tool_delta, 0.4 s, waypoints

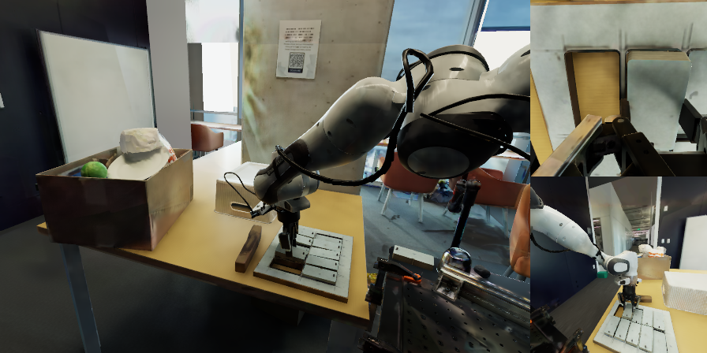R 112 509 748, 13 99 -5, 35 0 94, 49. Camera 559, 2 32 95, 100 -5 0

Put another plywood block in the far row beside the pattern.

R498500504500500500460
